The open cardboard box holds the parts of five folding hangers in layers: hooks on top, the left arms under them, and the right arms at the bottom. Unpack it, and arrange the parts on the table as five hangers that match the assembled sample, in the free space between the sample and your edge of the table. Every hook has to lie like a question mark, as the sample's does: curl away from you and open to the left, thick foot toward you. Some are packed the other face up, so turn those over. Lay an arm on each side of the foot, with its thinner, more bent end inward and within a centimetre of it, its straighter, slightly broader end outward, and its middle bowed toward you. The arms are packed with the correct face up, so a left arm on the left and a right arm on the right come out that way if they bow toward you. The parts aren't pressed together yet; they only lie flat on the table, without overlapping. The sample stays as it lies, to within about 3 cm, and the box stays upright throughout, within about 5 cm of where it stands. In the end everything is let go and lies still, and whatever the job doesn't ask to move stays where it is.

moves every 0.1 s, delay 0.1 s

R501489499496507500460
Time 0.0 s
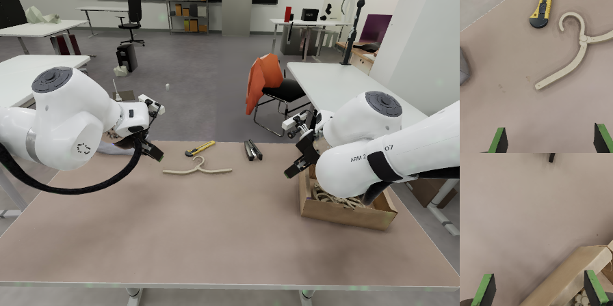C537 R556617386482587547577483562081e603503265 L444608388519584550586510450082e396505260

R502477499492514501460
R514471494488520500460
R526477489486522500460
R543491482483528500460
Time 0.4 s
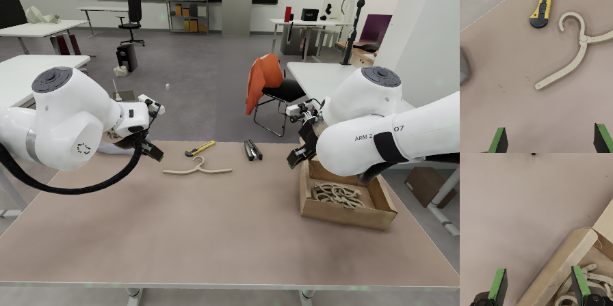C537 R562609383491593536591492541052e602504259 L444608388519584550586510450082e396505260

R549497479480533502468
R553501477479534501477
R551500478480533502486
R538500483485525501495
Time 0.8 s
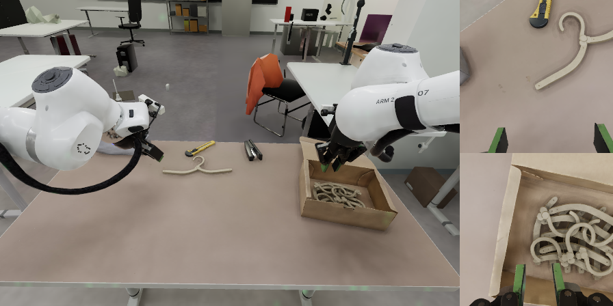C537 R583608374501600509600500493019e602504256 L444608388519584550586510450082e396505260

R526501489489517501500
R510501495495508500500
R503500499
hold
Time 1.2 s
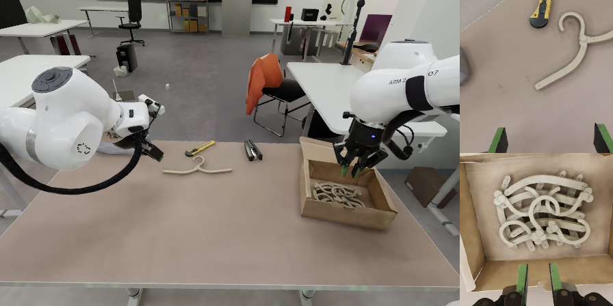C537 R590609371500600500598500479020e601504258 L444608388519584550586510450082e396505260

hold
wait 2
R500507509500503500500
R500514518500505500500
R501528525499507500500
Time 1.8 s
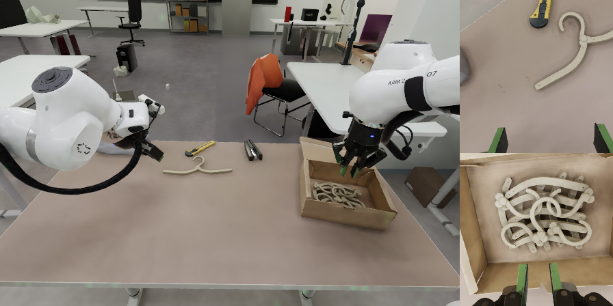C537 R589611374500600500597500475020e601504262 L444608388519584550586510450082e396505260

R502536525499509500500
R501533515500508500500
R500526506501506500500
R500511500
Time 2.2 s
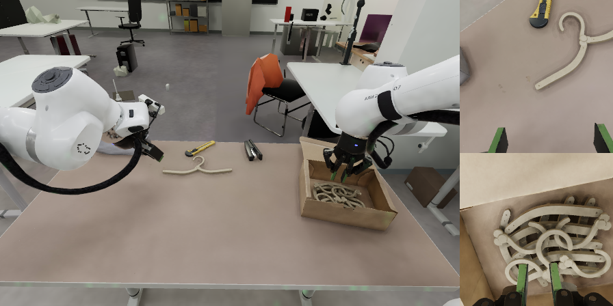C537 R590624380499600500593500464020e601503274 L444608388519584550586510450082e396505260

R501503500
hold
hold
hold
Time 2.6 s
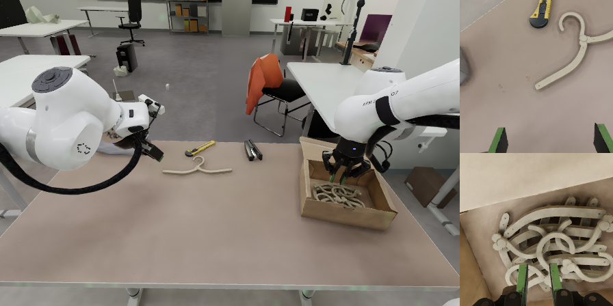C537 R590625380500600500593500463020e601504276 L444608388519584550586510450082e396505260

hold
R501512500
R501523500
R500526501
R500519502
R500509501
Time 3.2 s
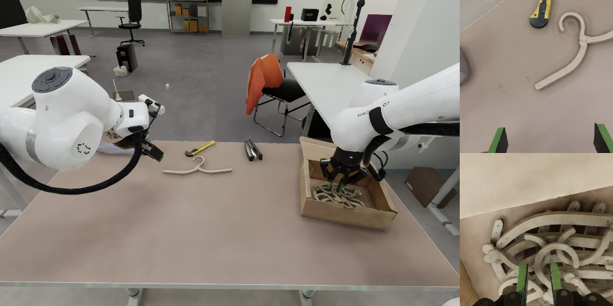C537 R590633380500600500593500464020e601504280 L444608388519584550586510450082e396505260

R500507500
R500504500500501499479
R500502500500501499479
R500501501500500500482
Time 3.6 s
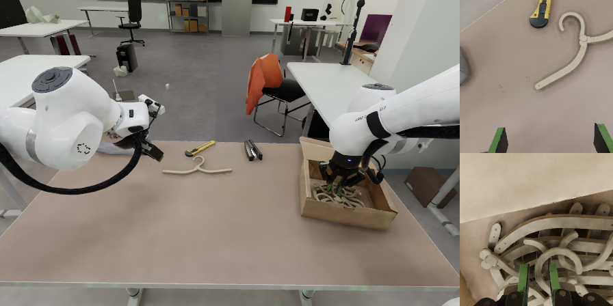C537 R590635380501600500593499463009e601504281 L444608388519584550586510450082e396505260

R500501501500500500490
R500501501500500500490
R500501500500500500490
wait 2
R500486500
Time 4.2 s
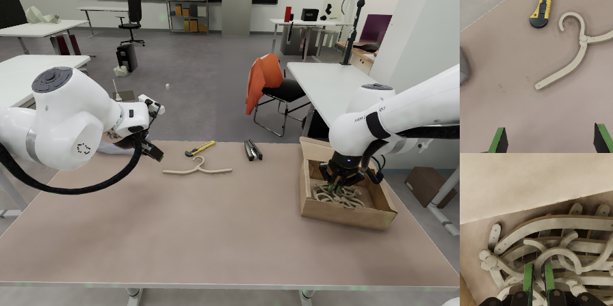C537 R590635380500600500593499463009e601504280 L444608388519584550586510450082e396505260

R500472500
R495450498500500506490
R491440496500499511490
R473448493501498519490 L509497495498501494500
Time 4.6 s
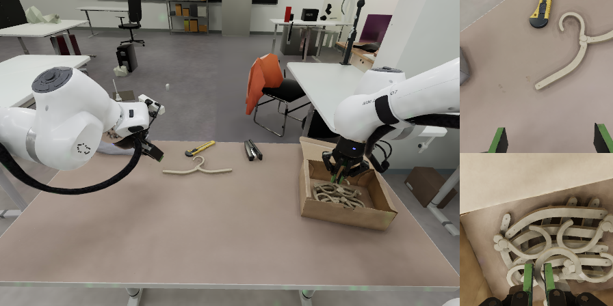C537 R588618380493600501593507463009e602503272 L444608388519584550586510450082e394505260

R458461490502497523490 L517494490495503488500
R442476488503496530490 L531489480492506478460
R440480487503496534490 L538486475489507471460
R438481487503496537490 L545484471488509466460
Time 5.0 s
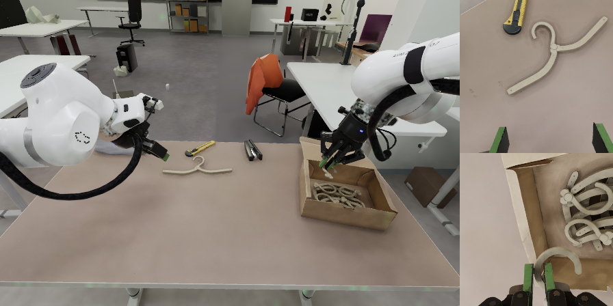C537 R567605376455589503584543468009e604503264 L455604381544580540582481446070e382507262

R438481487504496538490 L545484471488509466463
R438479487504497538490 L545483473489509466473
R439480488504497538490 L546483473489508466482
R439481489504496536490 L545484474488508466492
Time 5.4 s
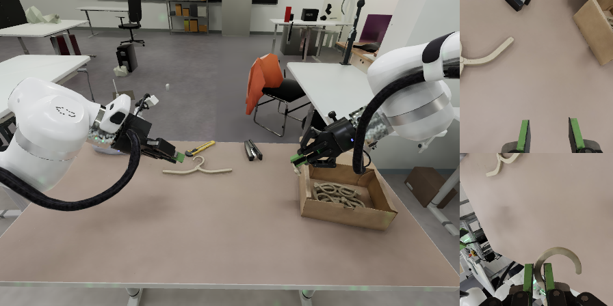C537 R542597371416554503551582475009e607503266 L474597369582554519555437445032e358518275

R438480490504497536491 L544483474488508466500
R439479490504498531491 L541484476489507468500
R440480490503498527491 L539485478490506470500
R450483491502498519491 L530490484493504478500
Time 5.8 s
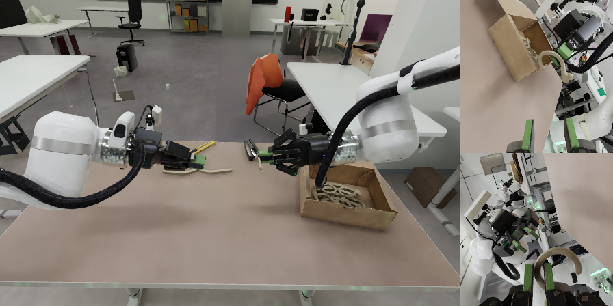C537 R517590366401511501511598481009e604504277 L491590357599514503513412455032e340539296

R460486494502499513491 L521493490495502484500
R482491498501500505491 L508496497497501493500
R494493499 L502498499e500502502
R502497502 L499499502
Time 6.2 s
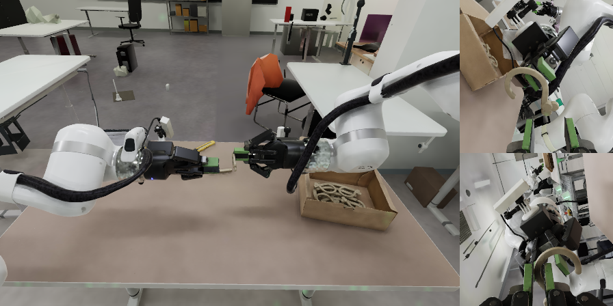C537 R506587365400501500501598482009e601505282 L497589354600500500500409460032e336554308

R501497500
R500497499
R500498499
hold
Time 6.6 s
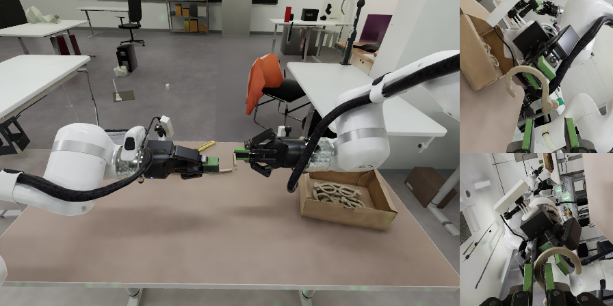C537 R506586365400501500501598482009e601504282 L497588354600500500500409460032e336553307

hold
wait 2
L513499499501500500500
L527499497
L532501498
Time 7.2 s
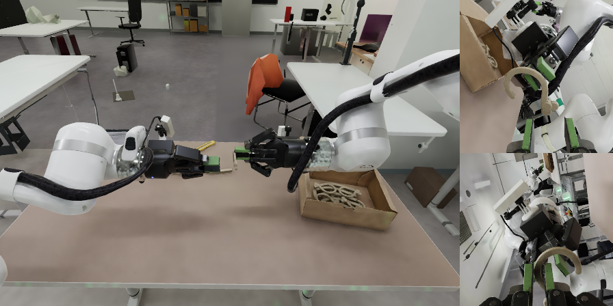C537 R506586365400501500501598482009e601504282 L501587353600500500499409459032e338555311

L526502501
L511501504
L505501501
L503502500501500500468
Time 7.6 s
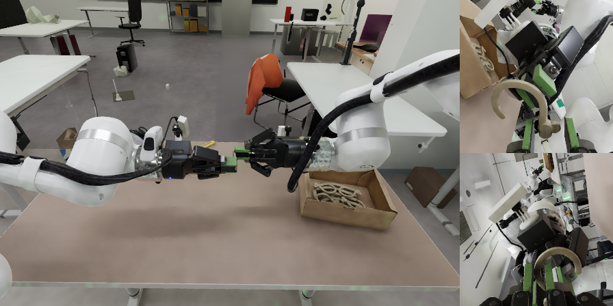C537 R506586365400501500501598482009e601504281 L508588353600500500500409459032e343560320

L503502500501500500468
L501502501500500500471
L500501500500500501480
L500501500500500501480
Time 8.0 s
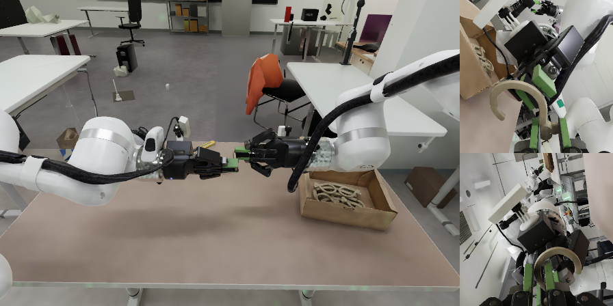C537 R507586365400501500501598482009e601504281 L508588354600500500500409458021e343560320

L500501500500500501480
hold
hold
R501500500500500500514
